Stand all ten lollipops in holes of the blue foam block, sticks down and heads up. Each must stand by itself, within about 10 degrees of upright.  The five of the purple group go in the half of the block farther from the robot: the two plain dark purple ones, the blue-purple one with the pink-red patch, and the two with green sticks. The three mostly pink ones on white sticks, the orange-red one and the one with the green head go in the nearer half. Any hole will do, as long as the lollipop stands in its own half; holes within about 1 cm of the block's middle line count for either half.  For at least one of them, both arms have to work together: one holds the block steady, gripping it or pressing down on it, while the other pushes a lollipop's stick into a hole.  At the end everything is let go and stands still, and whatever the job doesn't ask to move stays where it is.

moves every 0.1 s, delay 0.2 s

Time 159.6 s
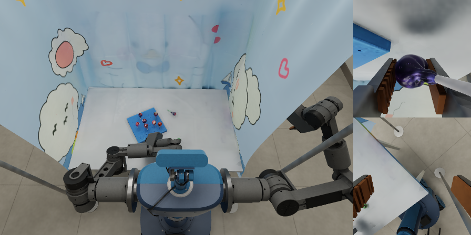C560 R627716366499595530571522433069 L446799370430569520475502403025

hold
hold
hold
L500504500
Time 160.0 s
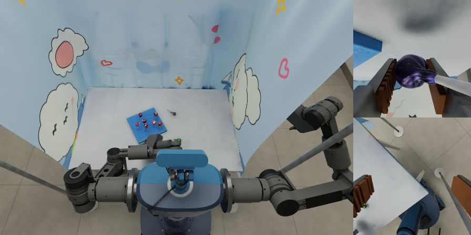C560 R627716366499595530571522433069 L446799368429568520473500404025

L500507500
L500507500
L500506500
L500505500
L500504500
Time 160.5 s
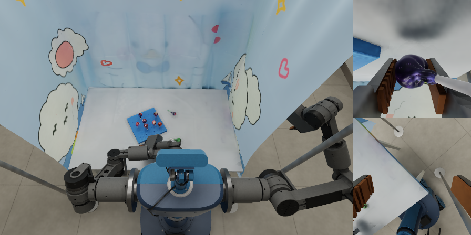C560 R627716366499595530571522433069 L446801368429568519474500404025

L500505500
L500504500
L500504500
L500503500
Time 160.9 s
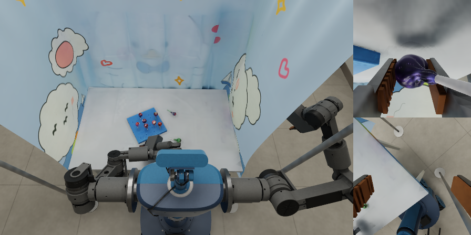C560 R627716366499595530571522433069 L446803368429568519474500404025

L500502500
L500502500
L500503500
L500502500
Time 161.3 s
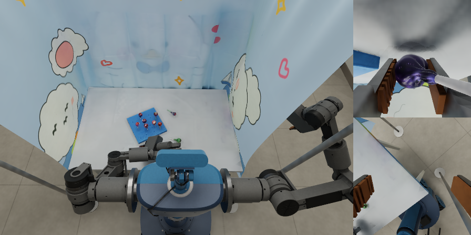C560 R627716366499595530571522433069 L446804368429568519474500404025

L500502500
L500502500
L500501499500500500515
L500500500500500500515
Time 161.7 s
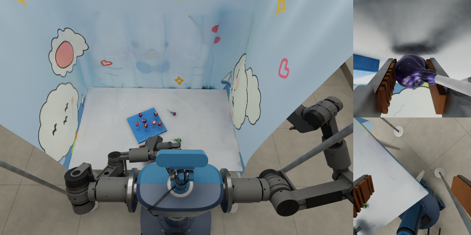C560 R627716366499595530571522433069 L446805368429568519474500404025

L500500500500500500505
hold
hold
hold
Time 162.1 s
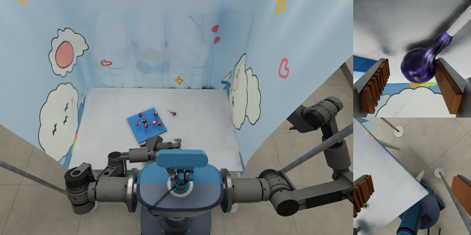C560 R627716366499595530571522433069 L446805368429568519474500404039

L500500501496501493500
L500500501493503486500
L499499502492504484500
L499500501491504484500
L500500500492503484500
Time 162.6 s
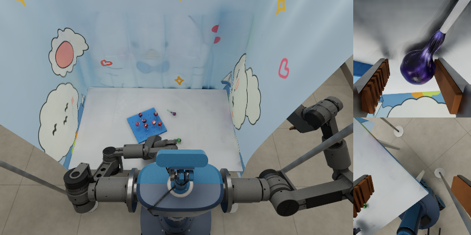C560 R627716366499595530571522433069 L446806368439578516470496405039

L500500500492503485500
L499500500492503484500
L499501500492502484500
L500500501492503484500
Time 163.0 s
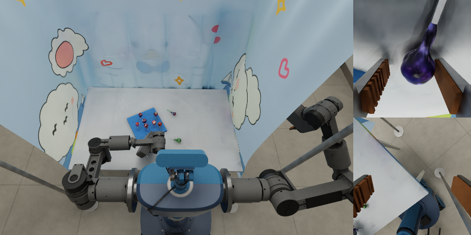C560 R627716366499595530571522433069 L447806368461592508463492407039

L500500500492503484500
L500500500491503484500
L501500501491503484500
L500500500492502484500
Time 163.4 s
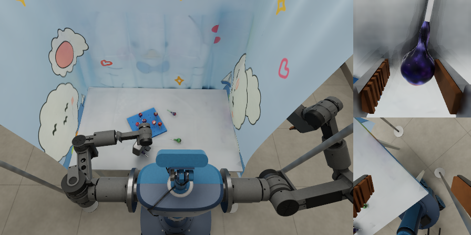C560 R627716366499595530571522433069 L447806368484599497456490411039

L500499500492502484500
L500500500492502485500
L500501498493502487500
L499501499495501490500
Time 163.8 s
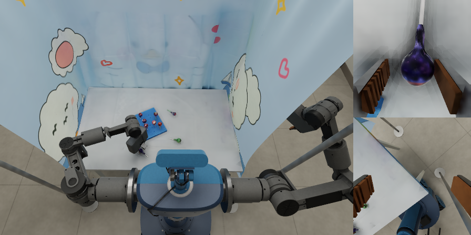C560 R627716366499595530571522433069 L448806367508598484449490415039

L500500499494502489500
L501500499492503485500
L501500500491502484500
L501500500491502485500
